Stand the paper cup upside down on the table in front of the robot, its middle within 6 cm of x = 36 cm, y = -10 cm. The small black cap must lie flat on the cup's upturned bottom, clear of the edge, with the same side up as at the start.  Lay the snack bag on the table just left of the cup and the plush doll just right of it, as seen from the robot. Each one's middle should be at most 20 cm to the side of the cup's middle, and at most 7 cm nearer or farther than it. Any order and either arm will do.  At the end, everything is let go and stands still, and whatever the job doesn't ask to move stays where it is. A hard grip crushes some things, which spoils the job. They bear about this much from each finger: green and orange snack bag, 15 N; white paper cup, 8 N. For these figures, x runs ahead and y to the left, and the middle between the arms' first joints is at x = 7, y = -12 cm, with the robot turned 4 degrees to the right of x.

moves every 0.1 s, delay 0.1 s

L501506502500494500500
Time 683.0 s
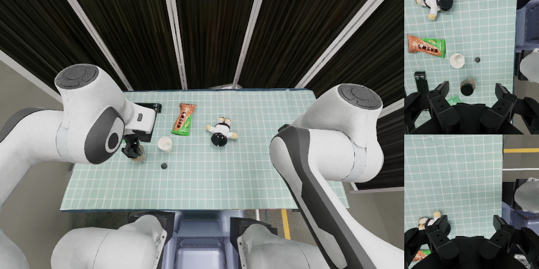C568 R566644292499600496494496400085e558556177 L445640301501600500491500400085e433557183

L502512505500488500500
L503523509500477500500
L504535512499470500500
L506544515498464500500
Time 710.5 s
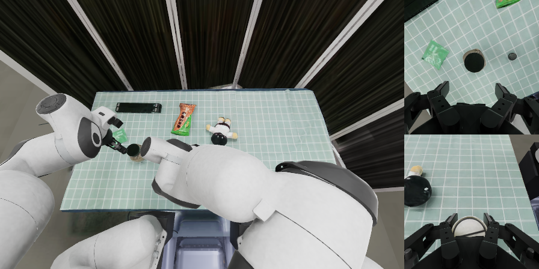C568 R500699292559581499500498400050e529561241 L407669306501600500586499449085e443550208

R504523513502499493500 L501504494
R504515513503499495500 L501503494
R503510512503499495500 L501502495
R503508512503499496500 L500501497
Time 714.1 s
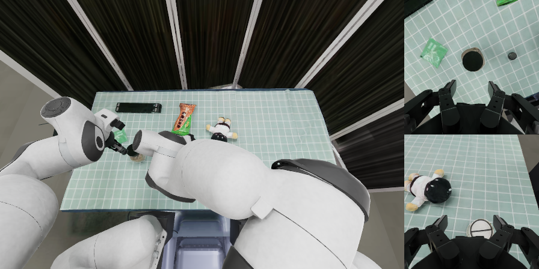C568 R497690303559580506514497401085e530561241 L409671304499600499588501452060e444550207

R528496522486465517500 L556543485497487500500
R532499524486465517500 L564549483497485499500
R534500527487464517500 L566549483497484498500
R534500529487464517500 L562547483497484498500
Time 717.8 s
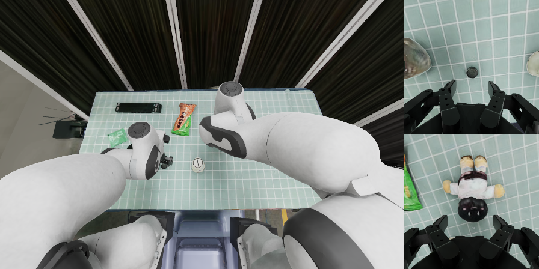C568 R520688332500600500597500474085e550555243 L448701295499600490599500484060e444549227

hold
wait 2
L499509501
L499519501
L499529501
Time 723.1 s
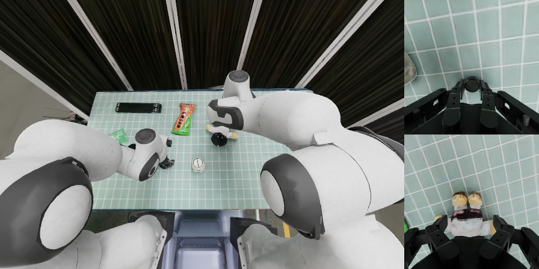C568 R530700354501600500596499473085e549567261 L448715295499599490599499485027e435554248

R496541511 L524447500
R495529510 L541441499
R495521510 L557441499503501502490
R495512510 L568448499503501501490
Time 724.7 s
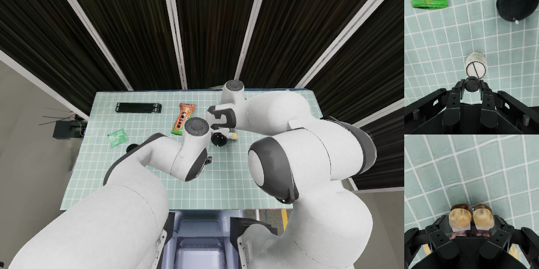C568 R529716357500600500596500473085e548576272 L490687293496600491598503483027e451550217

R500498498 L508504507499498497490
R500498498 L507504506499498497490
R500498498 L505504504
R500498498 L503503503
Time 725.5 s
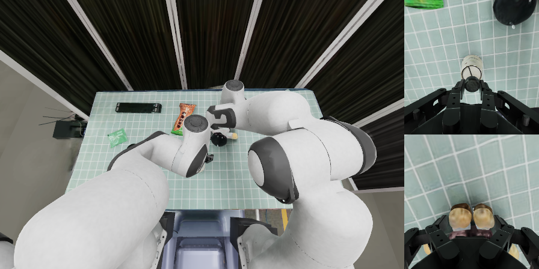C568 R528716357500600499596500473085e548576272 L493688295499599490599499485027e450550222

R500498498 L499498499
R500498498 L499498499
R500498498 L499498499
R500498498 L499498499
R500498498 L499498499
R500499498 L499498499
R501499498 L499498499
R501500498 L499498499
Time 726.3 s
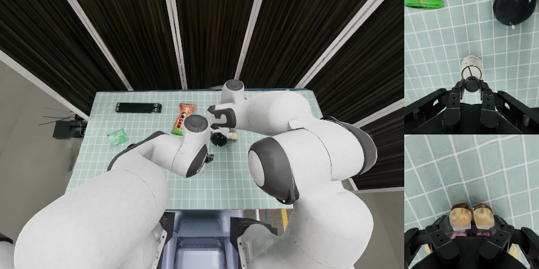C568 R528715357500600499596500473085e548576272 L493688295499599490599499485027e450550222

L499498499
L498499498
L498500498
L498501497
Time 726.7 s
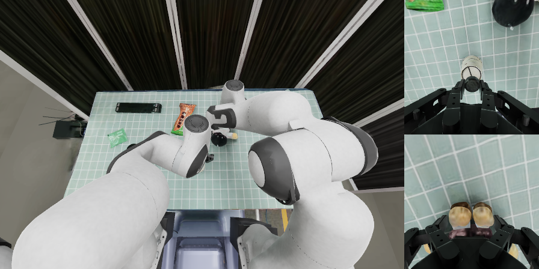C568 R529715357500600499596500473085e548576271 L493687295499600491599500484027e450550221

L498501498
hold
hold
hold
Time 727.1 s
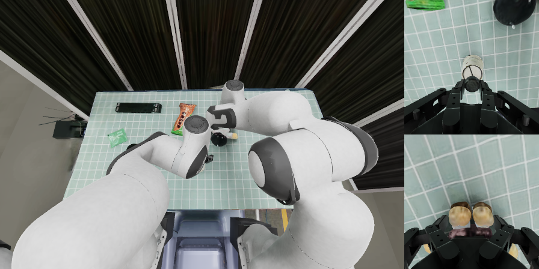C568 R529715357500600499596500473085e548576271 L492688294499600491599500484027e450550220

hold
L500505502
L500510504
L500513505
L501515506
L502517506
L502517506
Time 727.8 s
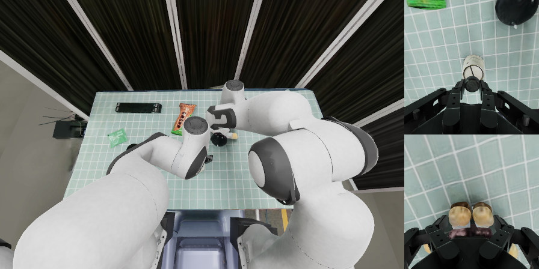C568 R529715357500600499596500473085e548576271 L492689294498600491599500485027e450550221

L503518506
L503518506
L503515506
L503512505
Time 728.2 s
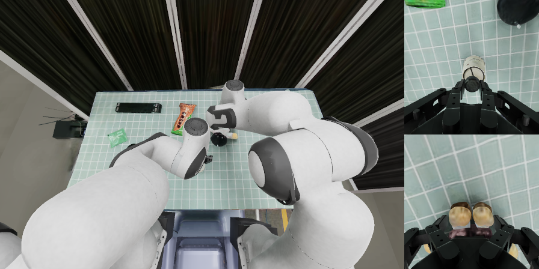C568 R529715357500600499596500473085e548576271 L492691295498600491599501486027e450550224

L503510505
L503508506
L503508506
L503508506
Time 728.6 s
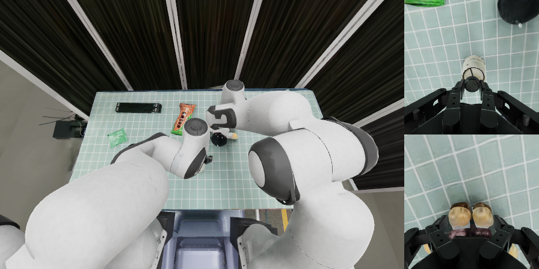C568 R529715357500600499596500473085e548576271 L492692295498600491599501486027e450550226

L503507504
L504506503
L504503502
L503500502
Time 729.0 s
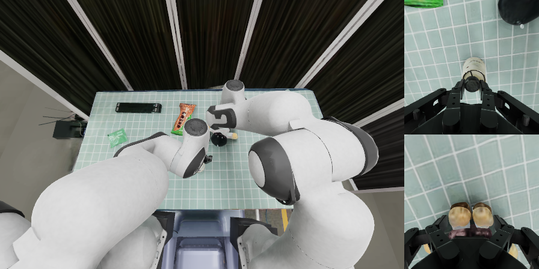C568 R529715357500600499596500473085e548576271 L492694295498600491599500485027e449550229

L502498502
hold
hold
L499499499
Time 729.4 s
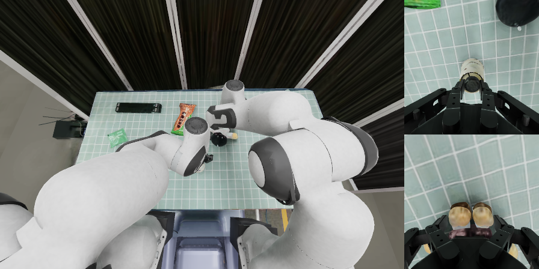C568 R529715357500600499596500473085e548576271 L493694296499600490599499485027e449550231

L499499499
L499499499
L498499499
L498499499
L498499499
L498499499
L498499499
L498499499
L498499499
L498499499
L498499499
R500500500500501500467 L498499499500500501538
R500500500500501500467 L498499499500500501538
R500500500500501500468 L498499499500500501538
R499501500500501500482 L499499500500500501528
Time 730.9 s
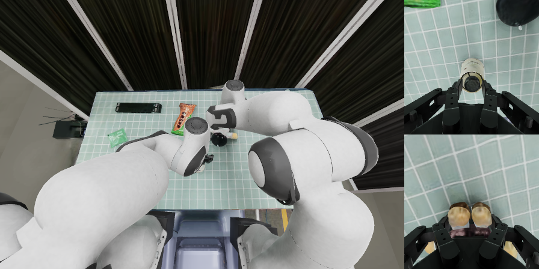C568 R529715357500600500596500473068e548576271 L493694296499599490599499485043e449550231

R500503499500501500486 L499499500500500501516
R500503499500501500486
R500503499500500500486
R500502499
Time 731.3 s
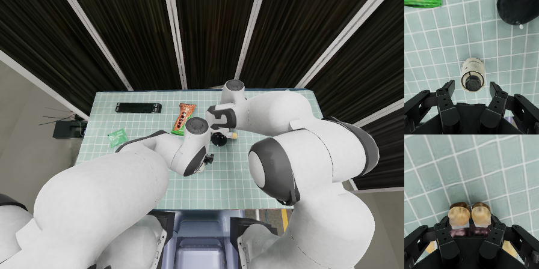C568 R529715357500600500596500473066e548576271 L492694296498599490599500485065e449550230

R500502499
R500502499
R500502499
R500502499
R500502499
R500502499
R500502499
R500502499
R500502499
R500502499 L500489502
L500478505
R500491497 L496467522501500499500
R500480495 L493460539503499498500
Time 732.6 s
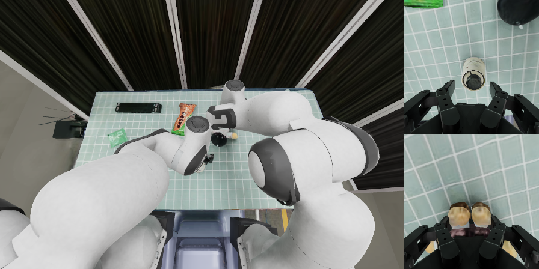C568 R529715357500600500596500473066e548575271 L492692296497599490599502485065e449550229

R503468479 L488470560504499497500
R506456463 L483483575504499496500
R510455440 L479499585503500496500
R514456423 L480512590500499495500
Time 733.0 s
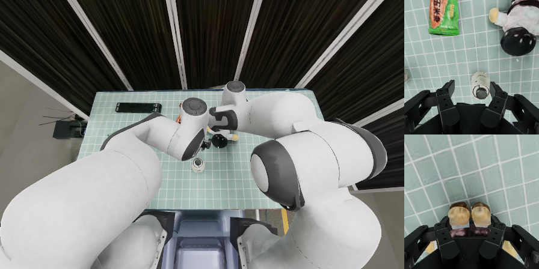C568 R529712352500600499596500473066e548572267 L487681313495600498599505486065e448550228

R515463413 L485521592499498494500
R516471409502499500490 L490526593499497493500
R514478415 L493527589499498493500
R512483423503499500490 L494525585500498494500
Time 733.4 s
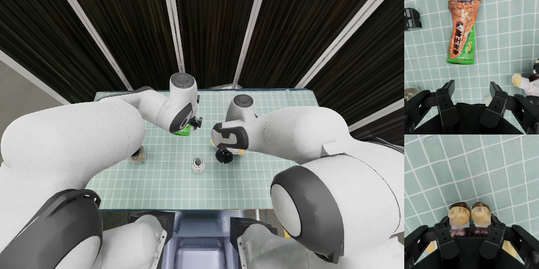C568 R535707329500600497596499473066e551561253 L478681338496600501599505488065e441553246

R508494443503499500490 L495522576501498495500
R505503459503499500490 L495518568501498497500
R502510479503499500490 L497516556
R499515494503499500490 L499514548500499498500
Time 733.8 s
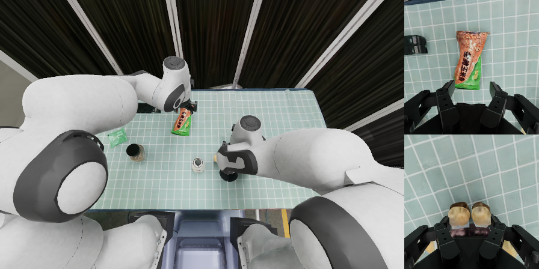C568 R538709309500600497596499473066e553556244 L474685359499600504599502490065e435561263

R497514504503499500490 L500513537
R496515509 L500513530
R496511510 L501512519
R495506511 L502512512
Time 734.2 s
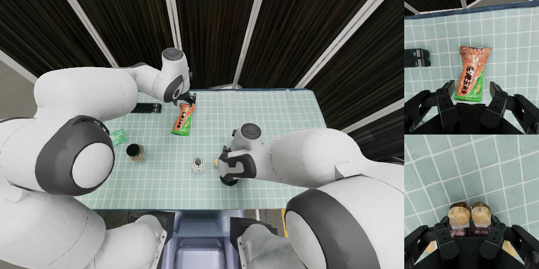C568 R539713306500600499596499473066e553557247 L472685369500600505600501491065e434566270

R495500512 L502511507
R495498513 L502511505
R495498512 L501510505
R495498512 L501510505
R495498512 L501510505
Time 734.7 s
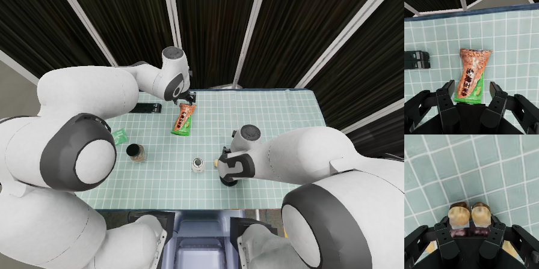C568 R539715306500600499596499473066e552558248 L472686371500600505600501492065e434567271

R495498512 L501508504
R495498512 L501505503
R495498512 L501501502
R495498512
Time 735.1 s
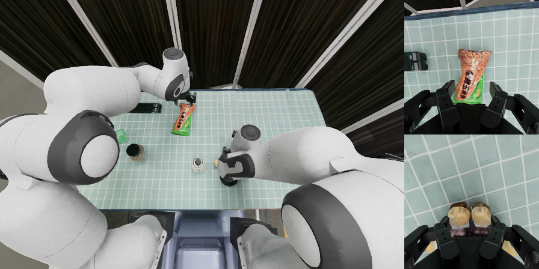C568 R539715306500600499596499473066e552558248 L473689372500600503600500491065e434569273

R495498512 L500497499
R495498512 L499497498
R495498512 L499497498
R495498512 L499498498
R495498512 L499498498
R495498512 L499498498
R495498512 L499498498
R495498512 L499498498
R495498512 L499498497
R495498512 L499499497
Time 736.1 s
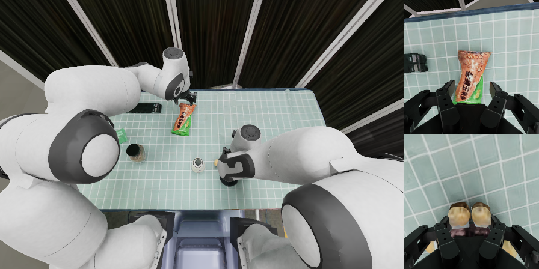C568 R539715306500600499596499473066e552558248 L473689373501600504600500490065e434569274

R495498512 L499500497
R495498512 L499500497
R495498512 L499501497
R495498512 L500500498
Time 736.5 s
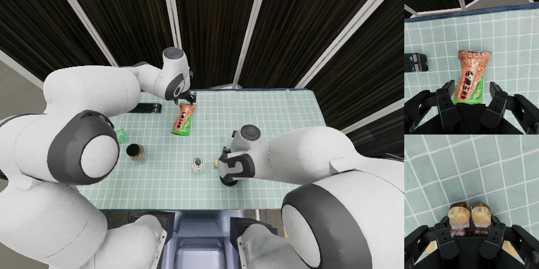C568 R539715306500600499596499473066e552558248 L473688372500600504600500490065e434569273

R495498512 L500500499
R496498511
R497499509
R499500506
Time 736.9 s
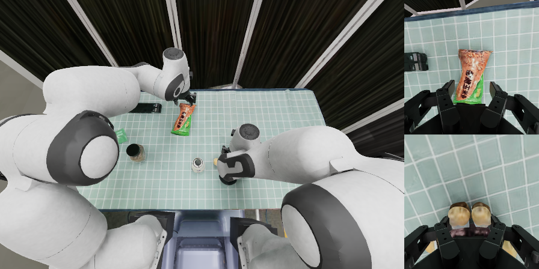C568 R538714308500600500596500474066e552558248 L473688372500600504600500490065e434568273

R501501503
R502501501
R502500499
R502499499
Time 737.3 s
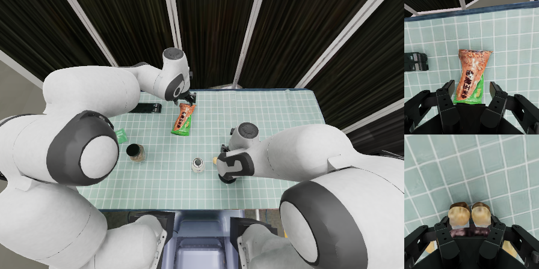C568 R538714309500600500597500474066e552558249 L473688372500600504600500490065e434568273

hold
hold
hold
hold
R500499499499499500519 L503506510502500499500
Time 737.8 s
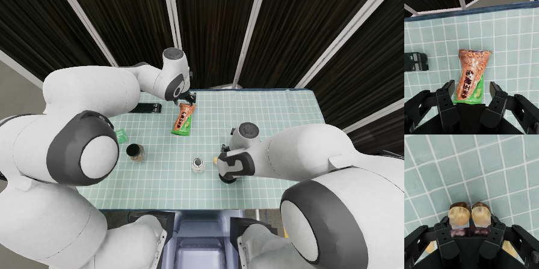C568 R538714310500600500596500474066e552558249 L473688372500600504600500490065e434568273

R500499499499500500519 L505512519504500499500
R500499499500500500519 L509522533507500499500
R500499500500500500512 L512532545508501499500
L515538552509501499500
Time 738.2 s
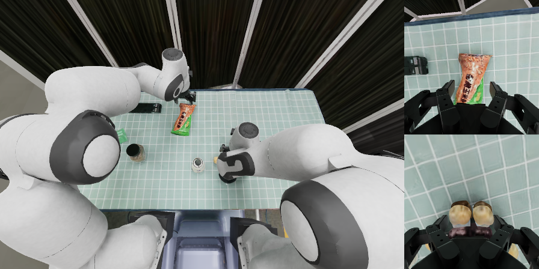C568 R538715309500600500597500474084e552558249 L473689375501600508600500490065e435570274

L516542556509501499500
R500490500 L515541554508500499500
R500481500 L514538551508500500500
R500464500 L511535545507500500500
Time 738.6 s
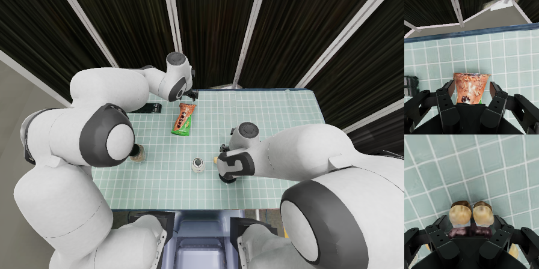C568 R538714309500600499597499474085e553558248 L476698387503599515599499489065e437578282

R500449499 L510534539506500501500
R500437498 L507533528505500501500
R500431497 L505532521503499501500
R500435495 L503531515
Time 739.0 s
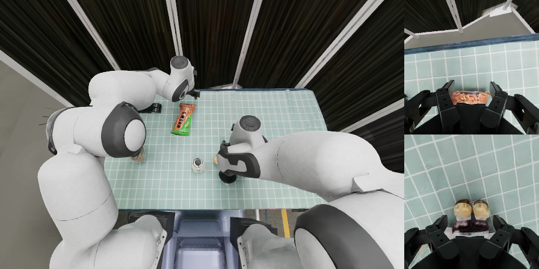C568 R538704311501600498597498474085e554554240 L478706395504598520599499488065e439587289

R500441493 L502529512
R499453492 L501523506
R499462491 L500519500500499502500
R498472492 L499513493499500502500
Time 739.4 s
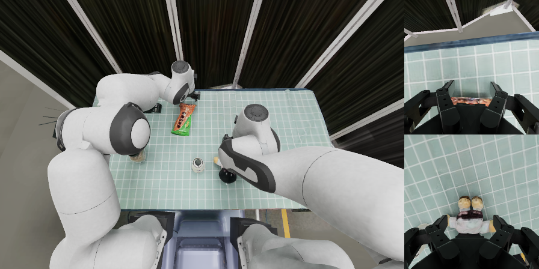C568 R539687311502600500596498474085e557550224 L478713395504598519599499489065e439590291

R497478492 L498509487498501502500
R497486493 L498507480497502502500
R496491494 L497505475496503502500
R496494495500499503500 L496502470495503502500
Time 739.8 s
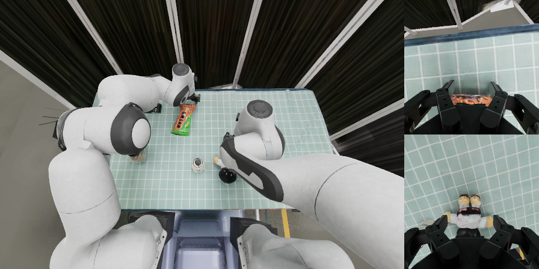C568 R539681311503600500596497474085e559549219 L478715392503598517599499488065e439590291

R496496495500499503500 L495500468495504502500
R496496495500499503500 L495498466494505502500
R496496495500499503500 L494498465494505502500
R496496495 L494498464493505502500
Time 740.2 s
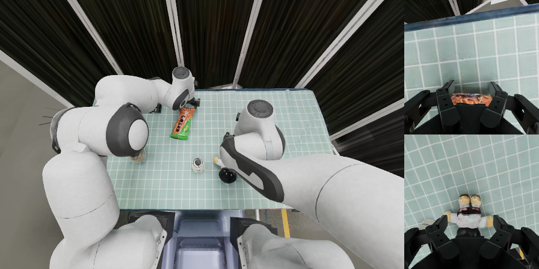C568 R539681311502600500597498474085e559549218 L477716384502599513599500486065e439587289

R497497495 L494499463493505501500
R498498496 L494499463492505501500
R499500496 L494499463492504501500
R500501496 L493498463492503501500
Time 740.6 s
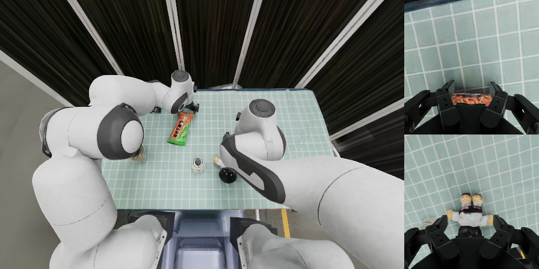C568 R538680310500600500597500475085e559549217 L475716376501600508598501482065e438583286

R500502497 L493498463493503500500
L493498463494502500500
L493497462494501500500
L493497462496501499500
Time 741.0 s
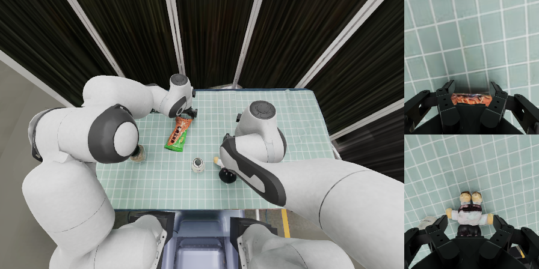C568 R538680309500600499597500475085e559549216 L473716367499600503598502481065e437579283

R499500502 L493497462497500499500
R499500502 L493496463
R499500502 L492497464499498498500
R499500502 L491497464500497498500
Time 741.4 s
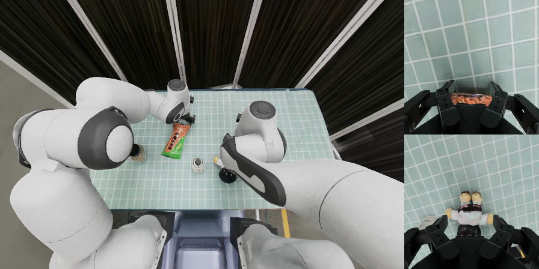C568 R538680309500600500597500475085e559549216 L470716357498600500598502480065e436575279

L490497465500495498500
L489497465500494498500
L489497466500493498500
L488497466500492499500
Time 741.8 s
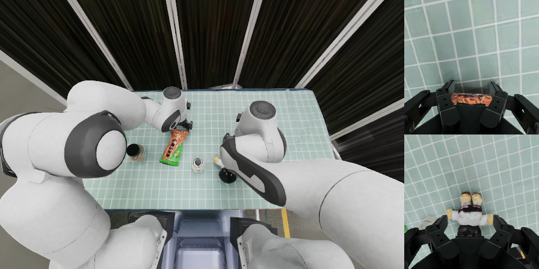C568 R538680309500600500597500475085e559549216 L467716347499600499599501483065e435570275

L488497467500491499500
L489497468500491499500
L489497469501491499500
L491497472501491499500
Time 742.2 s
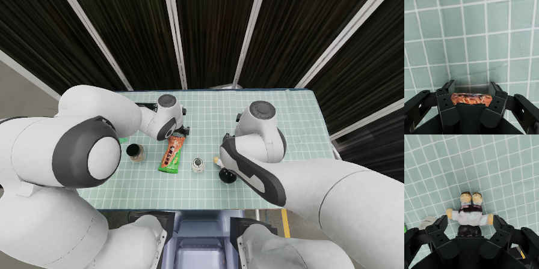C568 R538680309500600500597500475085e559549216 L463716338499600499600501490065e435566271

L492497475501491499500
L494497480500493499500
L496497484500494499500
L499497490500495499500
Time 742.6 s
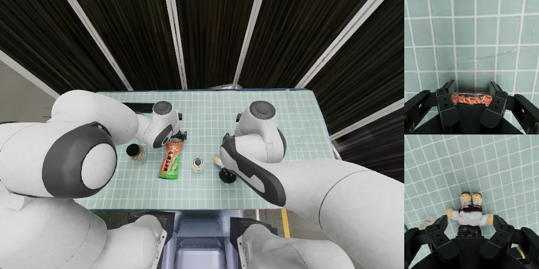C568 R538680309500600500597500475085e559549216 L460716331500600499600500497065e435564267

L500498495501496499500
L502499498
L502499500
L502500500
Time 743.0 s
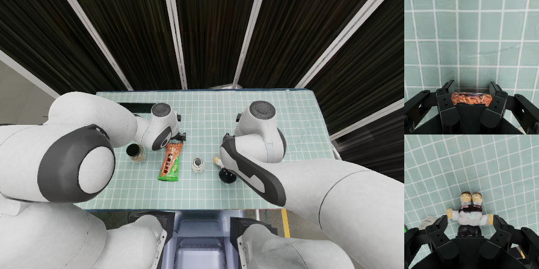C568 R538680309500600500597500475085e559549216 L460716329500600499600500499065e435563265

L503499500
L502500499
L502500499
hold
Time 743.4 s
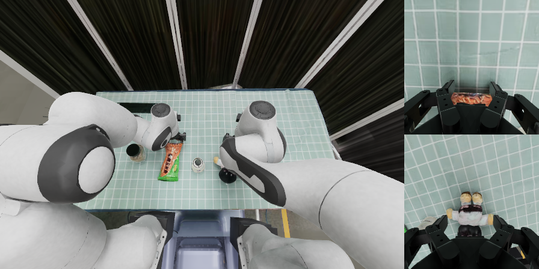C568 R538680309500600500597500475085e559549216 L460716329500600500600500500065e435563265

hold
hold
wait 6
L501490501500501500520
L501481503500500500520
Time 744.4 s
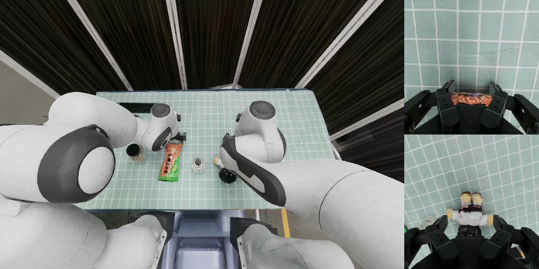C568 R538680309500600500597500475085e559549216 L460715329501600500600499501065e435562265

L500465505500501501519
L497452505499502501507
L494442504499503502500
L492437504499503502500
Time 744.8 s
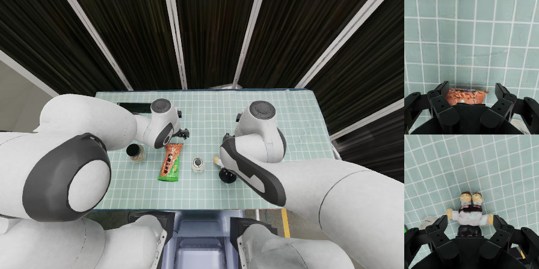C568 R538680309500600500597500475085e559549216 L463707331502600501600498503084e437559259

L491440502499503502500
L491446500499503502500
L492456499499503501500
L493464499498503501500
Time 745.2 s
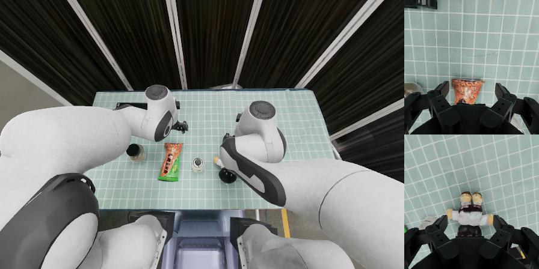C568 R538680309500600500597500475085e559549216 L462689332501600501600499503084e439553245

L494474499498503500500
L494481499498503500500
L495489501498502500500
L496494501498502500500
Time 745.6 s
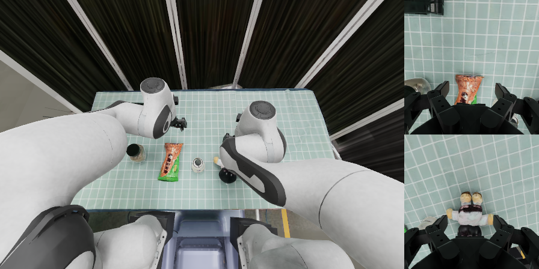C568 R538680309500600500597500475085e559549216 L462681331500600502600500502084e441550237

L496498501498502500500
L496499501498503500500
L496499501498503500500
L496499501498503500500
